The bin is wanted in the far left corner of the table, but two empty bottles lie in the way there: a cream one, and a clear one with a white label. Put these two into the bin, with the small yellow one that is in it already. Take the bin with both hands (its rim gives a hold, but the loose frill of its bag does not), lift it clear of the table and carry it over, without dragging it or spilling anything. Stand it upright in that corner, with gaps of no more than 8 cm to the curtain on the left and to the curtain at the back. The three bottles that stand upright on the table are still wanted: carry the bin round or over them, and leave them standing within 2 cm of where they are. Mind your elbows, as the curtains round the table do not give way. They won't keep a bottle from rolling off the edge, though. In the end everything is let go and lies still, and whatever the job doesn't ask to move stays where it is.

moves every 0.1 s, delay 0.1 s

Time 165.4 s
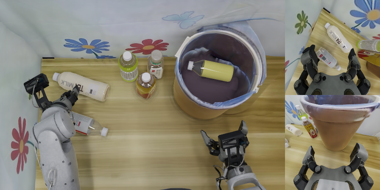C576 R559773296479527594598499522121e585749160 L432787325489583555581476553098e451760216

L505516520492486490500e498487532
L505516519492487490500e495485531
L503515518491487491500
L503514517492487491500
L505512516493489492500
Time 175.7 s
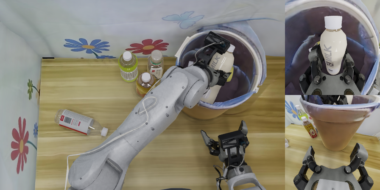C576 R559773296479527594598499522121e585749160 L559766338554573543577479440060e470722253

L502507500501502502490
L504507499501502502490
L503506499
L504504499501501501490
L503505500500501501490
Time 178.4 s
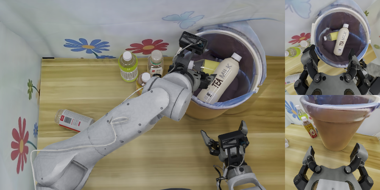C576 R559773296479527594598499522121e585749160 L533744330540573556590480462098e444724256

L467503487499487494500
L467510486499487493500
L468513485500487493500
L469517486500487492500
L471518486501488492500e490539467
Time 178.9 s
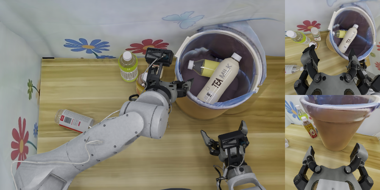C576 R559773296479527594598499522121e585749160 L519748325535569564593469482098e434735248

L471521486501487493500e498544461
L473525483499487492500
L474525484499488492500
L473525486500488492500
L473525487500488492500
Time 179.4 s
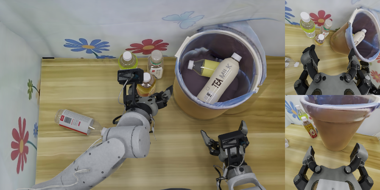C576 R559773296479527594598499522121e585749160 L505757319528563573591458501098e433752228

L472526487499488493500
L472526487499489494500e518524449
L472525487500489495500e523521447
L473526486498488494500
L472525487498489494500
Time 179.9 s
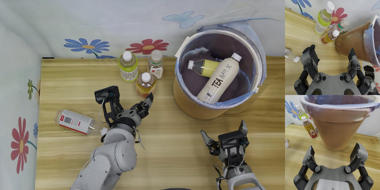C576 R559773296479527594598499522121e585749160 L491769314519560577584449519098e439763205

L472523489499490495500e523507459
L472523489497491496500e527505463
L471524489496490495500
L468521492495491497500
L466520492493492498500
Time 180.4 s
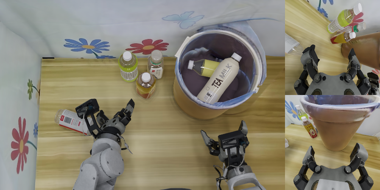C576 R559773296479527594598499522121e585749160 L476780310511563577576445534098e446765190

L466518493493493498500e516500491
L466517494492494498500e520500495
L468517494490494497500
L465516496489494498500
L465515497489493499500e504500514
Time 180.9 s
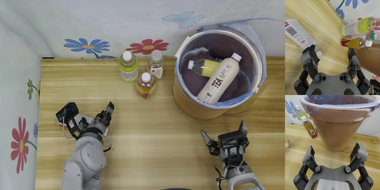C576 R559773296479527594598499522121e585749160 L460788307505574567570449550098e449765190

L464514498488493499500e509500517
L468515497488492496500
L468513499489492497500
L473513498490493498500
L483508500494496499500e513498513
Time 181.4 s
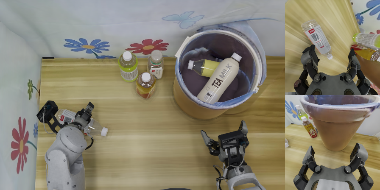C576 R559773296479527594598499522121e585749160 L443795306499586551561460568098e449765198

L487507499496496498500e521498511
L491508498495495496500
L489508498496496498500
L492506499497497498500e508498507
L492506498497497499500e511498507
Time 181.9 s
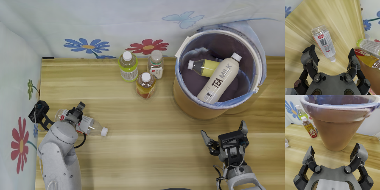C576 R559773296479527594598499522121e585749160 L438798306498589546556463574098e452764202

L495505499497497498500
L497504499498498498500
L496505499498497498500
L495506498498497498500
L496505498498497499500e509498506
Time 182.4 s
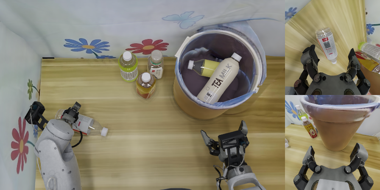C576 R559773296479527594598499522121e585749160 L434801305497590543551465579098e455763204

L498503499e509498505
L502502500
hold
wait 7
L500509500495498499500
L499519499490496498500
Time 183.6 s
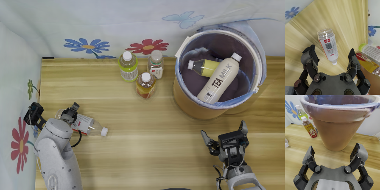C576 R559773296479527594598499522121e585749160 L435803305497592539549467581098e457762207

L498523500488495499500
L496524501489494499500e509492523
L498520501493496499500e515492517
L502517501497498498500
L498514501
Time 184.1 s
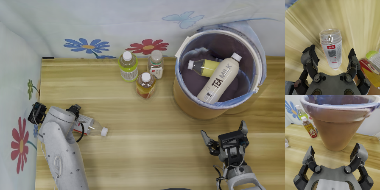C576 R559773296479527594598499522121e585749160 L434813305497597525542479588098e459760214

L498511500
L498506500500499501460
L499502500500499501460e505498502
L498501500500500501460e505498502
L499500501500500501460
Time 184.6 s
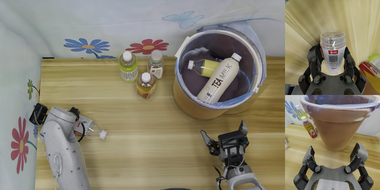C576 R559773296479527594598499522121e585749160 L434816305497597524542479588064e460760215

L498500500500499501460
L498500500500499501460
L498500500500500501460
L498493501
L498487502501501501490
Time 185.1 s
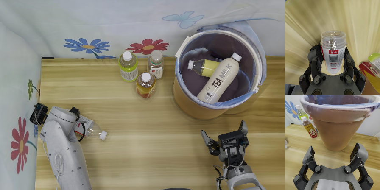C576 R559773296479527594598499522121e585749160 L434816304497597523542480589064e461760215

L497478506504503502490
L496474508505505503490
L496475510506507503490
L496478510507507503490
L496487506505504502490
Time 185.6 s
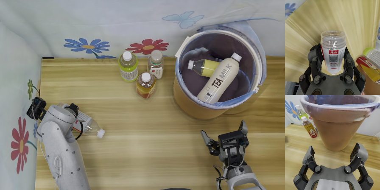C576 R559773296479527594598499522121e585749160 L434805309497595532551474582064e460760215

L497495502
L497499500
L497499500
L497499500
L497499501
L497499501
L497499500
L497499500
L498499500
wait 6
L506494512504503498490
L514487524509506496490
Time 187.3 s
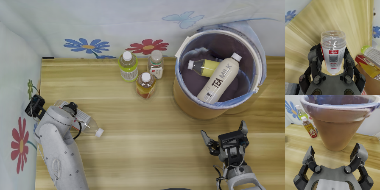C576 R559773296479527594598499522121e585749160 L435803311498593536553470579064e459760215

L513488522508505496490
L516488518508506495490e491501501
L520485519509508495490e487502499
L521481518510509496490
L523478517510509496490
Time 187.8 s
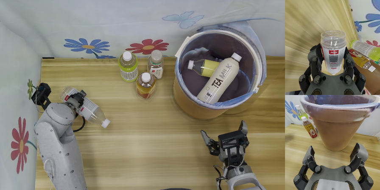C576 R559773296479527594598499522121e585749160 L444795321512586550559453566064e456760216

L524477515509509495490e488501500
L526476513509510495490e483502499
L522476510508510497490
L525475509507509496490
L527474508507509495490
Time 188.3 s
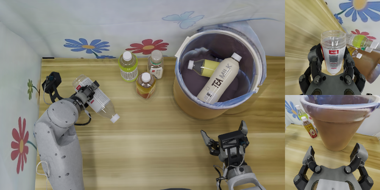C576 R559773296479527594598499522121e585749160 L456784327528576559564440548064e452760217

L529473508506510495490e485499504
L529473507505509496490e480499507
L524475508505508498490
L532470511505510497490
L538464513505511497490e491490522
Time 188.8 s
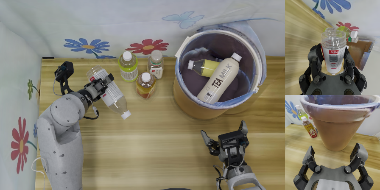C576 R559773296479527594598499522121e585749160 L471770331542568560566431532064e449758222

L542462515504512497490e489486526
L537465517503511499490
L538466518503510499490
L542465517502510499490
L543466517502510500490e495474533
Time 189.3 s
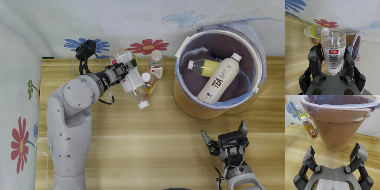C576 R559773296479527594598499522121e585749160 L491753338555563555567428516064e449750235

L542466517502510501490e493470533
L538471519503509504490
L541470519503509505490
L541474514504509505490
L536478511504508505490e504470521
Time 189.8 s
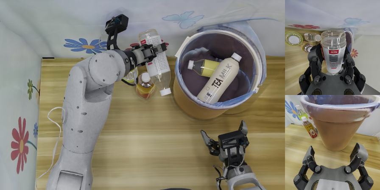C576 R559773296479527594598499522121e585749160 L514737346561563548573431499064e452734250

L531484510503506505490e501472518
L529488509506506507490
L534489506507507508490
L537491503507508508490
L536495502509508509490e510481508
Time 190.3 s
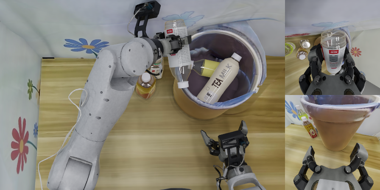C576 R559773296479527594598499522121e585749160 L528732349559565548579440484064e456725255

L535501500510508510490e508486505
L532510497512509512490
L531515496512509511490
L528524495510509511490
L524529495509509511490
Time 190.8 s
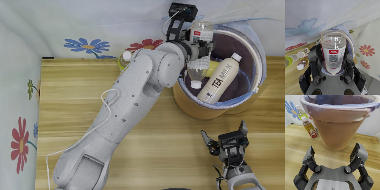C576 R559773296479527594598499522121e585749160 L544736348555564553584461461064e461721256

L518534495507507511490
L514537495505506511490e504499500
L512535496504506510490e503496501
L507534499504505511490
L505533500503503510490
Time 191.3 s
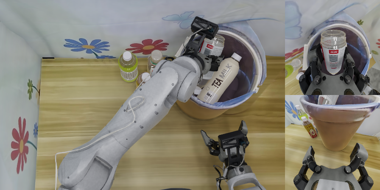C576 R559773296479527594598499522121e585749160 L550753347549568555584481449064e465721255

L506523498501502507490
L504518499500502505490
L502517500500502505490
L501511500500501503490
L502509500500500503490
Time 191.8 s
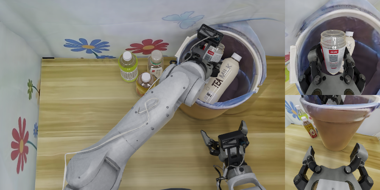C576 R559773296479527594598499522121e585749160 L551763346544572554584490446064e469720254

L502510500500500503490e504492502
L502508499e502492502
L499506502501501503490
L498507502500500503490
L500508500
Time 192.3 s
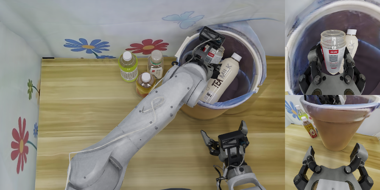C576 R559773296479527594598499522121e585749160 L551767347541573554584494446064e470718254

L502503499
L501505500500500502490
L501507500500500503490
L502504500
L501501500500501501517
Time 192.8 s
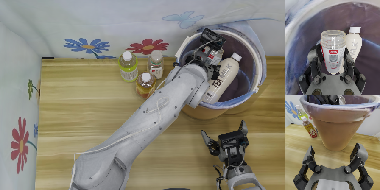C576 R559773296479527594598499522121e585749160 L552770347538575554584496446064e473717254

L501500500500501500517
L501500500500500500515
hold
Le498496502
Le498496502
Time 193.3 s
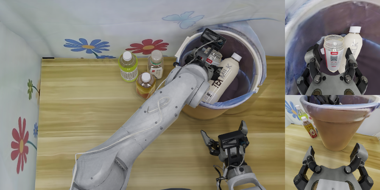C576 R559773296479527594598499522121e585749160 L552770346539575554584495445079e473717254

L498500502
L498500501
hold
hold
hold
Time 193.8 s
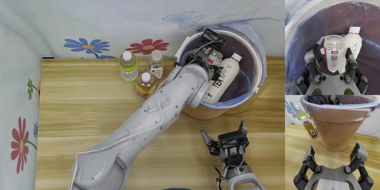C576 R559773296479527594598499522121e585749160 L552770347539574554584496445079e473715255

hold
Le495488506
Le493474510
L496499504502501503500e496466510
L494498505503501504500e503464506
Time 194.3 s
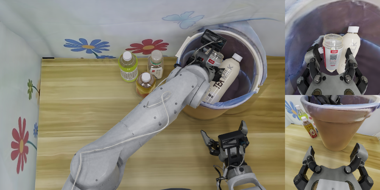C576 R559773296479527594598499522121e585749160 L553771345541575552584492446079e472710257

L494498505503501504500e504475503
L496497505503501503500
L501498502
L502498501
L502499500
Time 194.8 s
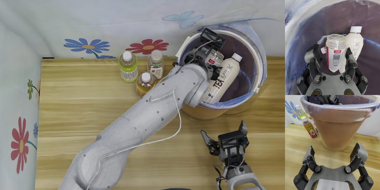C576 R559773296479527594598499522121e586748160 L551770347539575554584496446079e471701259

hold
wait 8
R514491496498495502460 L498487496
R529482492497490503460 L495474492500499500500
R537477494496490501460 L493470492501497500500
R533478497495492500479 L494475491501496500500
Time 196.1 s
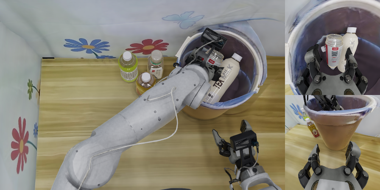C576 R568767293466531589594507534075e594745160 L550762344537574556585496448079e466696260

R530475503494493498490 L496480488500495500500
R529475506492494497500 L495480489500493499500
R518481506496496497500 L497487493500496499500
R515481510495497497500 L497489493500495499488
R517479513491497497500 L493489492500491500488
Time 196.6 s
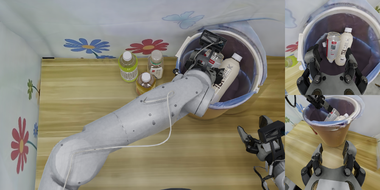C576 R578759294460542581591511540069e607741167 L548756339532574559590496456076e461691262

R515479514495498496500 L496490493500494499492
R512480517494500496500 L495491494500493499500e494501501
R512480521490502496500 L489490494500489499500
R511475529491503493500 L490490491500489499500
R507476532491504493500 L488490494500489499500
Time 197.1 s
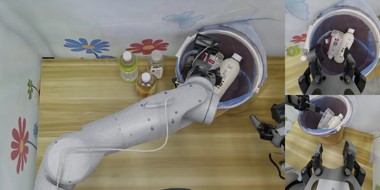C576 R586748305466559573593512534069e623734187 L543750336521574564596495474068e459688262

R502480533492505493500 L485489497500489499500
R500483534493506493500 L483488498500489499500
R497488534493507493500 L480488499501489500500
R496490536493509493500 L477487502502488502500
R495493534495509493500 L478488502502489502500
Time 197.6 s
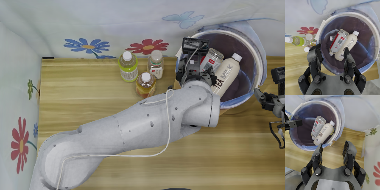C576 R586743320480570568598510519069e635717209 L536746334511574566599492493068e459679261

R497495529497508493500 L482491502502491501500
R499498517499505495500 L489495501501495501500
R499500513499504495500 L491497500501496501500
R497502513499505497500 L491498500500495500500e504489495
R498502512499504496500 L492498500500496500500
